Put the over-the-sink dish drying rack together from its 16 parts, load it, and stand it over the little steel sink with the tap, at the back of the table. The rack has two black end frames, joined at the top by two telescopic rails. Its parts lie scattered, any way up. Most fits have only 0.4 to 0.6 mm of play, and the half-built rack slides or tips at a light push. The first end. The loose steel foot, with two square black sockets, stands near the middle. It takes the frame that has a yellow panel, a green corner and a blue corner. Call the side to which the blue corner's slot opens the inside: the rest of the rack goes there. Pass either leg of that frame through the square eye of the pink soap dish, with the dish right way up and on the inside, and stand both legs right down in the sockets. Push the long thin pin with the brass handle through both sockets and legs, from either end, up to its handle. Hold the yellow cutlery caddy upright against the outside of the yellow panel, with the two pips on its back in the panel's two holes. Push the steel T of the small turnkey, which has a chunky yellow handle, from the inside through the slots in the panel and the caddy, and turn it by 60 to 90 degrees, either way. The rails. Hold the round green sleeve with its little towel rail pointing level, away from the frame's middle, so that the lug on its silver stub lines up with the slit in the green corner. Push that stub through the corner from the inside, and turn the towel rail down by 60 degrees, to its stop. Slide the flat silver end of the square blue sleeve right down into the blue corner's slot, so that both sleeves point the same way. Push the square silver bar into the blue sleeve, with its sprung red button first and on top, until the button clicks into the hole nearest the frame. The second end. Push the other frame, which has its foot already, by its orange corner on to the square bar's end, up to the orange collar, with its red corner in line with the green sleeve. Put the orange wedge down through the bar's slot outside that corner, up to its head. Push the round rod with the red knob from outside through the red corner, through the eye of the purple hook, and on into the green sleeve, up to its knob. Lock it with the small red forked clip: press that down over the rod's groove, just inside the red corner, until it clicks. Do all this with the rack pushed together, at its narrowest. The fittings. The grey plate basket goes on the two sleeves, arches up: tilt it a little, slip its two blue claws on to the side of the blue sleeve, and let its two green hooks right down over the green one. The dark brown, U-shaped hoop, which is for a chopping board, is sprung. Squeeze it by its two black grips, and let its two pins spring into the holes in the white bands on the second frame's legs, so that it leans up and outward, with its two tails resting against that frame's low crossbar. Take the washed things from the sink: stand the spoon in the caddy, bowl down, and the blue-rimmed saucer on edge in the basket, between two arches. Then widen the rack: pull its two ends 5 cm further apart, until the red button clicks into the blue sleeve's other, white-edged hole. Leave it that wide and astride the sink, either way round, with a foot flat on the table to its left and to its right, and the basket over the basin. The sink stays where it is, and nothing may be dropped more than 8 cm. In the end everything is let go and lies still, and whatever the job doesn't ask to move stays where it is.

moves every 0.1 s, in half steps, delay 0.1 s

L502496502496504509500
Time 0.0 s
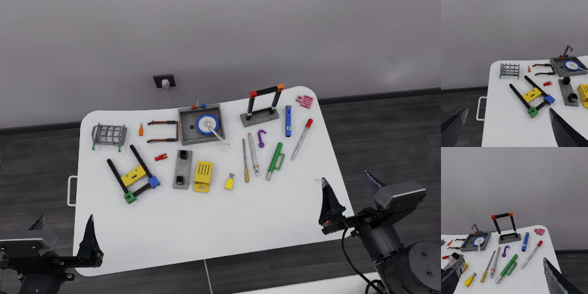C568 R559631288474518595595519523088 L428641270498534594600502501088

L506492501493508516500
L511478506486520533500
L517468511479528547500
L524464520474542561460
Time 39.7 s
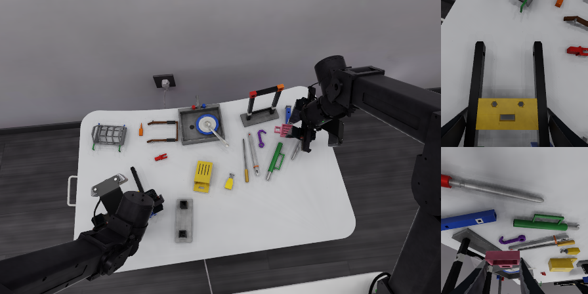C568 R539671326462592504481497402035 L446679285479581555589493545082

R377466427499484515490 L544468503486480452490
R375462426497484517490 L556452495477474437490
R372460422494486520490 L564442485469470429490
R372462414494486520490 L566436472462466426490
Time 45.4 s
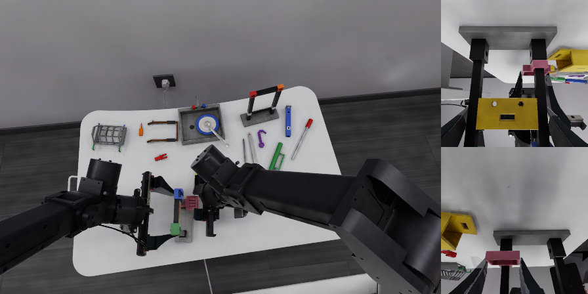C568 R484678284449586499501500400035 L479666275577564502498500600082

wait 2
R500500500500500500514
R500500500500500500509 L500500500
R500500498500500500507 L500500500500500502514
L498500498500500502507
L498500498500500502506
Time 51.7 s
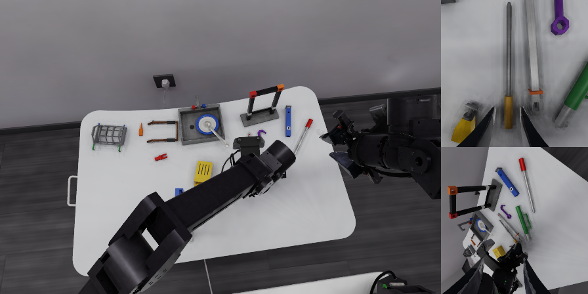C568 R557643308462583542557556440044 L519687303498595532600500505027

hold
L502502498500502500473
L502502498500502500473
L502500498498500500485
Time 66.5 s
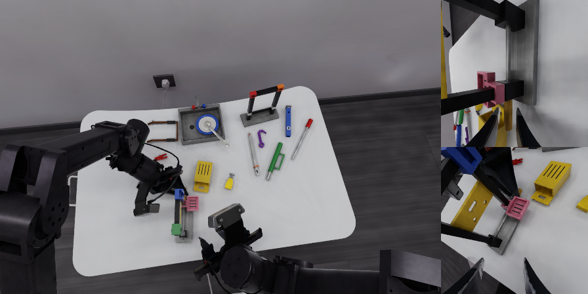C568 R494671265440564547579538548044 L479683290567566466430571499017

L471472516
L463464518502502502500
L465466517513514503500
L468470515523526503500
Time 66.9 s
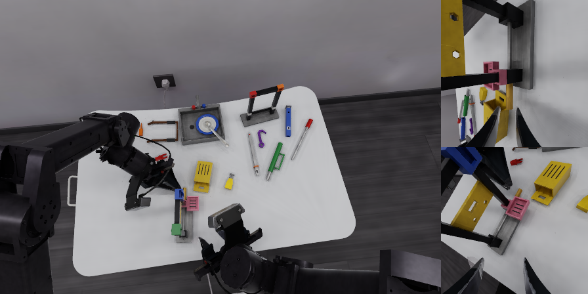C568 R494671265440564547579538548044 L473677293567567467430571502017

L474476511540544504540
L478478511550556504540
L480482514556566505528
L485484515556572505509
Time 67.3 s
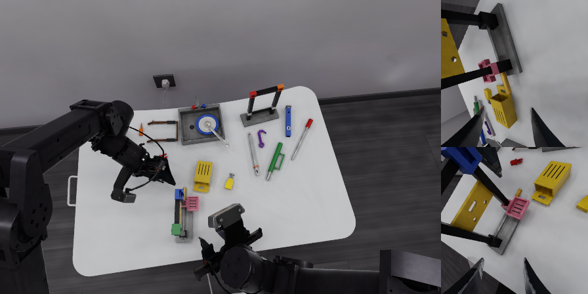C568 R494671265440564547579538548044 L469673296556577468436564542056

L487486517554576505500
L487486517555578507500
L488484519553578508500
L488482523553578510500
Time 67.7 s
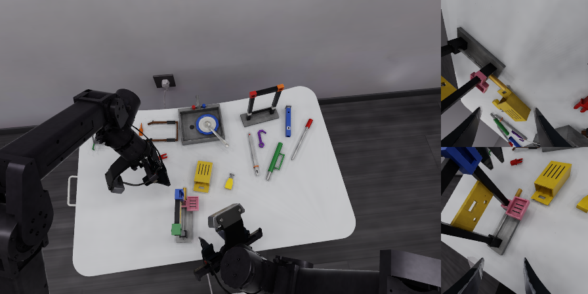C568 R494671265440564547579538548044 L468670299540587473465542583057

L489480527551580510500
L490478529549582512500
L491478528546584513500
L494476530544584515500
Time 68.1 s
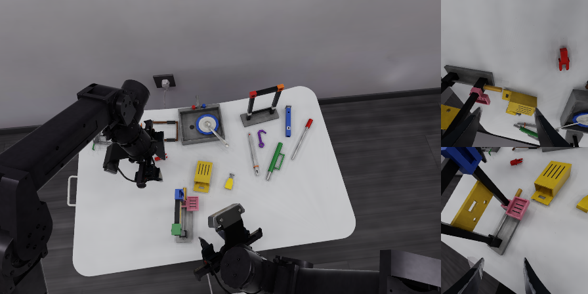C568 R494671265440564547579538548044 L467667303524595483510515598057

L500476529540586516500
L504476528539586519500
L509478523535588519500
L515480522533588520500
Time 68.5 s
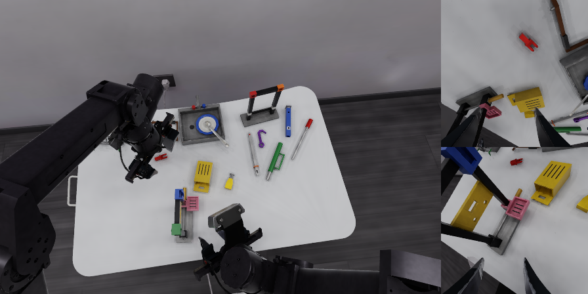C568 R494671265440564547579538548044 L469663306511599494558498581057

L525488513530590518500
L537494509528590517500
L554510493521588514500
L563522481519586512500
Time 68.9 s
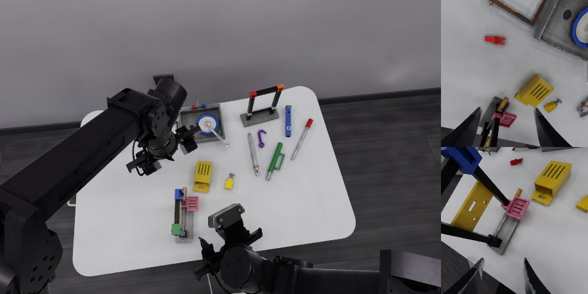C568 R494671265440564547579538548044 L476663305503600504592496538057

L563532477514576509500
L557534480514568507500
L541540492513550505500
L530548496511538506500
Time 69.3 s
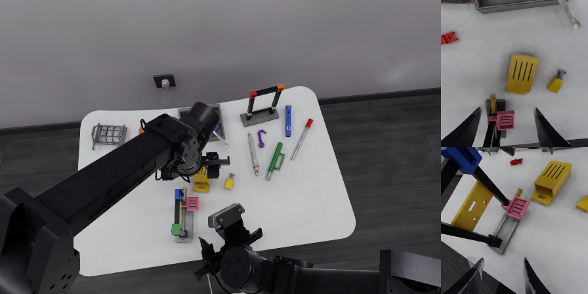C568 R494671265440564547579538548044 L488669298503600508600497495057

L515542505509522504500
L506532511507512505500
L501518514507504503500
L498508511505502503500
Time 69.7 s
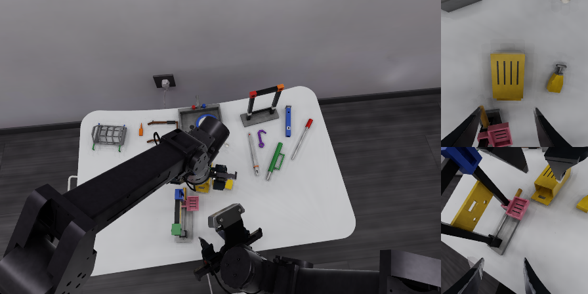C568 R494671265440564547579538548044 L490676298503600509599499486057

L500502510
L498502511
L498502511
L498500509
L500500508
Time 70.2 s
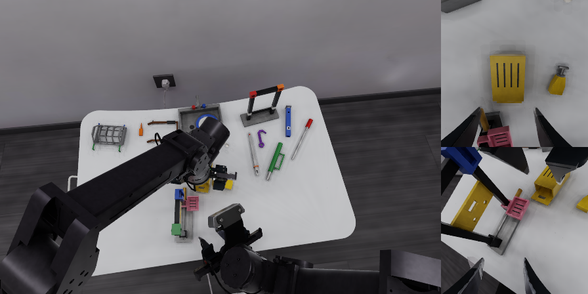C568 R494671265440564547579538548044 L490676298502599510599500485057

L501500506
hold
hold
hold
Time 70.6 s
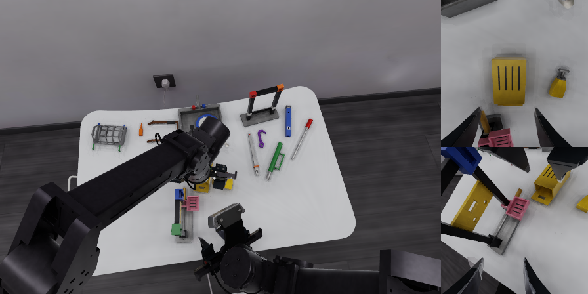C568 R494671265440564547579538548044 L490676299502599511599500485057

hold
L500512502
L501524504
L501532504
L498528502
L498520502
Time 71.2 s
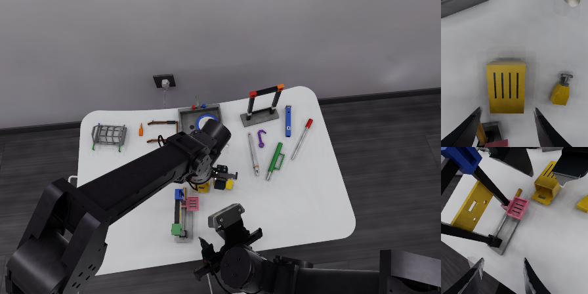C568 R494671265440564547579538548044 L490681300502599511599500485057

L496518503
L496516503
L496516501
L498516500
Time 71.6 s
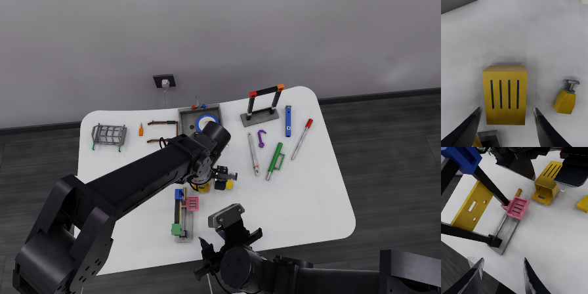C568 R494671265440564547579538548044 L490684300502599512599500485057

L498518500
L496514501
L496506501
hold
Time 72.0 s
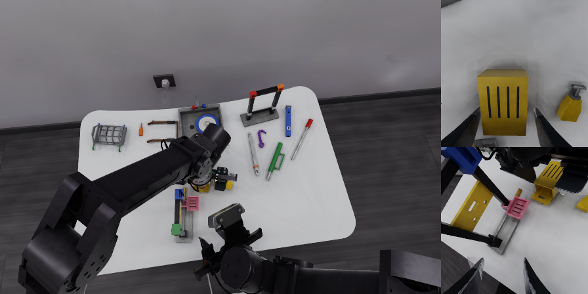C568 R494671265440564547579538548044 L490686300502599512599500485057

L498502498
L497502496
L498502498500500500460
L498502498500500500460
L498500500500500500460
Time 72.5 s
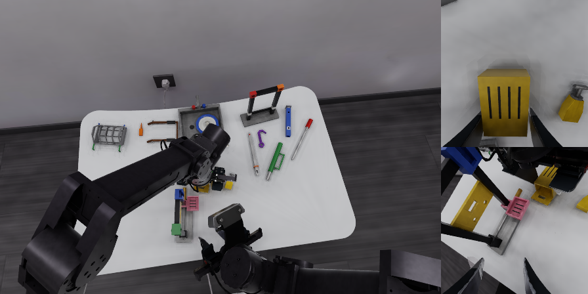C568 R494671265440564547579538548044 L490686300502599511599500485040

L500498500500500500461
L500500500500500500461
L498500500500500500461
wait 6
L500486498
L500474498
L500452500
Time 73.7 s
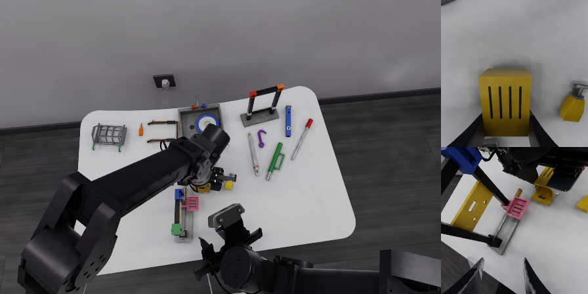C568 R494671265440564547579538548044 L489685300501599511599500485040

L503436504
L496440509504500497490
L488454513503500495490
L474478522507498494490
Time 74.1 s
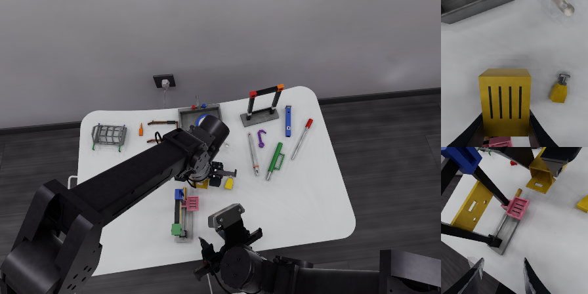C568 R494671265440564547579538548044 L489676301502599513599500485040

L461494530509498492490
L448508533511496492490
L438512535513494493490
L417510515509482502490
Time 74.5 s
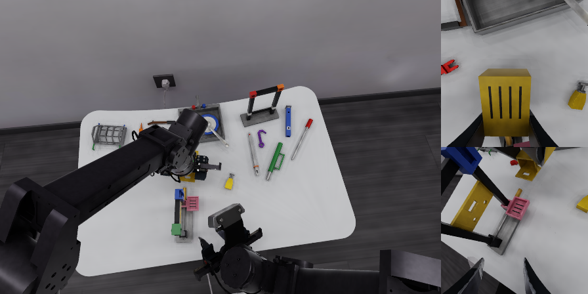C568 R494671265440564547579538548044 L478678306504598517599498488040

L404504499502474512490
L390492471494464522490
L382486453489456527490
L396480440488464521490
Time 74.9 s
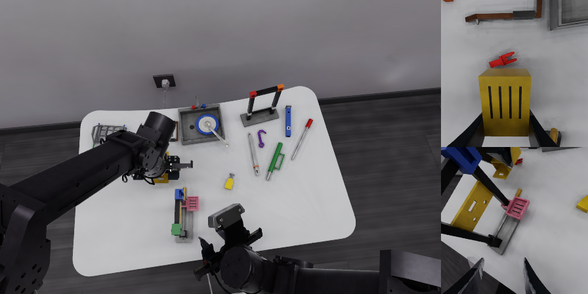C568 R494671265440564547579538548044 L458678301490599514599509508040

L413480436490474512490
L447482441495492495490
L473484446501504484490
L494506460504512479490
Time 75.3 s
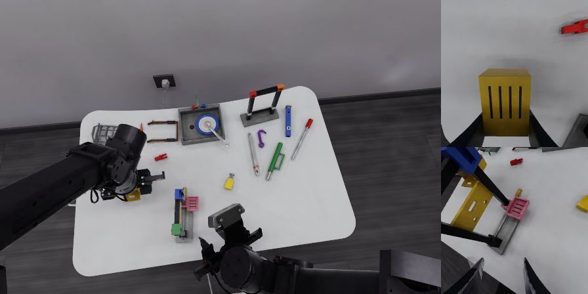C568 R494671265440564547579538548044 L445674289488599508598510517040

L503526473506514478490
L506532489505510487490
L508526500505506493490
L506512509505502497490
